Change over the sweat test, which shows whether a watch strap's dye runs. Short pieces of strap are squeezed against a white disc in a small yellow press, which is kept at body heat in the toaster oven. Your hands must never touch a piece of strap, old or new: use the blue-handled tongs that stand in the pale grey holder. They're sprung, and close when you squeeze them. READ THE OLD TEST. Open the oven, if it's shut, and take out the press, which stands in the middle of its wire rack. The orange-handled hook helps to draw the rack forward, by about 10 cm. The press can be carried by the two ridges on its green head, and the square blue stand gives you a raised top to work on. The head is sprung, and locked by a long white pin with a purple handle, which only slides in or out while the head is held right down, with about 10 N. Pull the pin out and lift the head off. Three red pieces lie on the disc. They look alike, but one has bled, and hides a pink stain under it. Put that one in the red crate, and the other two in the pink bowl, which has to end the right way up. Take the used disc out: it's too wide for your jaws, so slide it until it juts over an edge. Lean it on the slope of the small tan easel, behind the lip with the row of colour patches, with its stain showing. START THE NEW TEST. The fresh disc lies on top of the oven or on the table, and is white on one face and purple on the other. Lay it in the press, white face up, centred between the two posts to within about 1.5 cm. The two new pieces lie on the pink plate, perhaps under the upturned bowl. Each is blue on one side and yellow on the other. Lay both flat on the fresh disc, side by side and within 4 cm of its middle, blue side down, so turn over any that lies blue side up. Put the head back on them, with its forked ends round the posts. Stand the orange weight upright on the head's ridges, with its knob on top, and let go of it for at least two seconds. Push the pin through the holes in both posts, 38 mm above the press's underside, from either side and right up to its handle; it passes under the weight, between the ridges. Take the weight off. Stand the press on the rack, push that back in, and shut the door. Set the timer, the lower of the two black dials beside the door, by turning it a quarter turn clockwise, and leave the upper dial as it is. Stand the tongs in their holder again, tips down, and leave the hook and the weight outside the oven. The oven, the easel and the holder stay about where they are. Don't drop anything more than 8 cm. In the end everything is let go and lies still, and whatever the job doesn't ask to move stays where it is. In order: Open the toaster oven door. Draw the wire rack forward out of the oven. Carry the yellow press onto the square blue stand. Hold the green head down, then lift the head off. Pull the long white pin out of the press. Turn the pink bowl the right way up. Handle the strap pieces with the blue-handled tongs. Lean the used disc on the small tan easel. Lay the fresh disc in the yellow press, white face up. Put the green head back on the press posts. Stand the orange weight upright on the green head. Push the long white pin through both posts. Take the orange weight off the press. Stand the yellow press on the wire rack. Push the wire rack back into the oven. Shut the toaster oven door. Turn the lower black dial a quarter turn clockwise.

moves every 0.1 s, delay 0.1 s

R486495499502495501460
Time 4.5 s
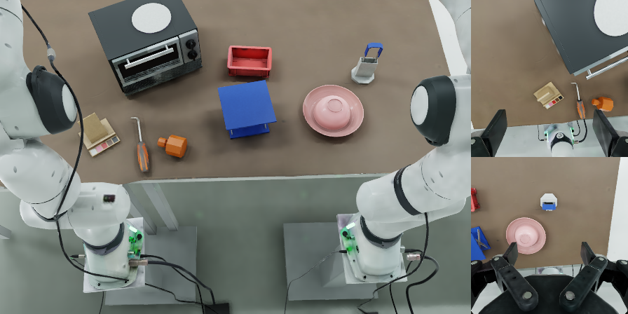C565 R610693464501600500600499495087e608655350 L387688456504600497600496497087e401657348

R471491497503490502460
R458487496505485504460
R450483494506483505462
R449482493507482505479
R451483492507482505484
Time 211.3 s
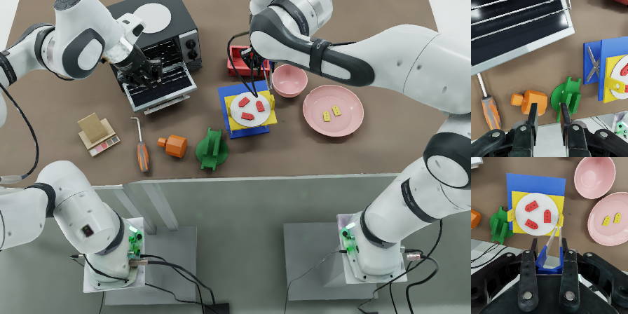C565 R521725421500600500596500529034e605654337 L445739417534594504593466510026e362669311

R493515536499495500490
R490517541499495499490
R487516545499494499490
R486516552499493499490
R488512543499495499490
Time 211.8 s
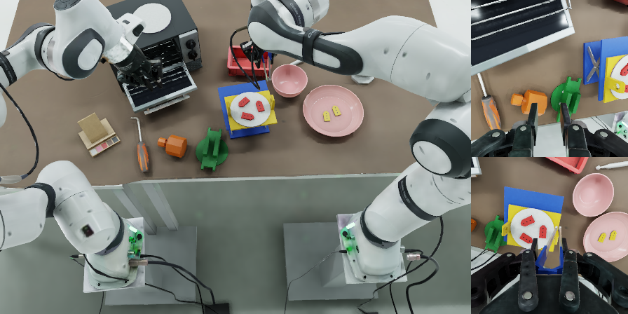C565 R520730433499600500593501537034e600655343 L445739417534594504593466510026e362669311

R488513545499495499490
R487514547500494499490
R487515552500493499490
R489513542500495499490
R489515545499494499490
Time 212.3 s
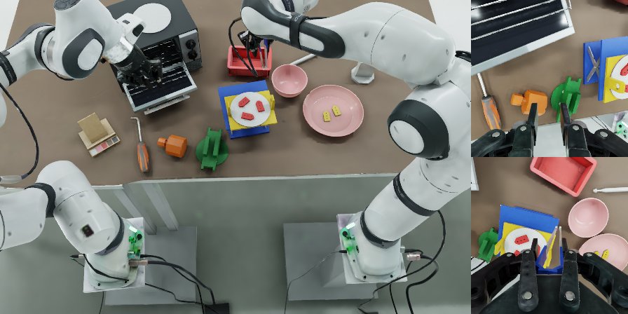C565 R518735445499600500590501544034e594657352 L445739417534594504593466510026e362669311

R488516547499493499490
R487517553500492499490
R488514543500495499490
R487516545499495499490
R486517546499494499490
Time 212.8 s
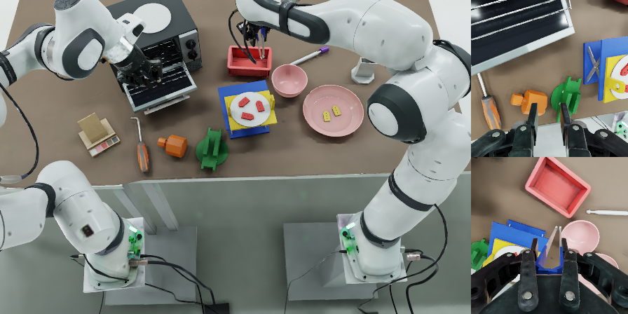C565 R517739459499600500586501551034e588661362 L445739417534594504593466510026e362669311

R486518551499493499490
R489516541499495499490
R490524537499495498490
R490530532499496498490
R491526525499496498490
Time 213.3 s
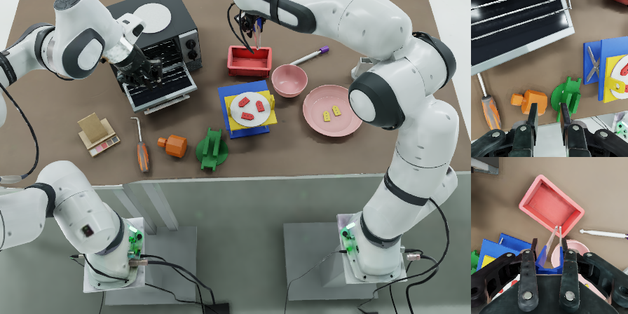C565 R515746472499600500582501557034e582667372 L445739417534594504593466510026e362669311

R491528519
R492528514
R493527511
R494521508
R495521506
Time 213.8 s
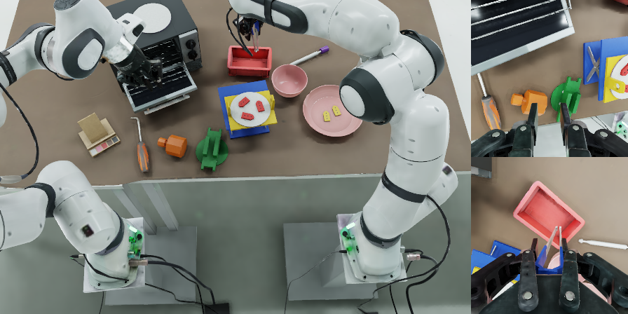C565 R513753475499600500581501559034e580670376 L445739417534594504593466510026e362669311

R496520505
R496520504
R497520504
R497520503
R497519503
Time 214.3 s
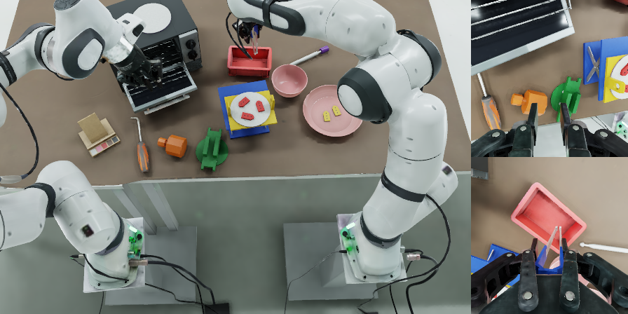C565 R513757476499600500581501559034e579671377 L445739417534594504593466510026e362669311

R497519503
R497516503
R496514504
R496511504
R496510504500500499514
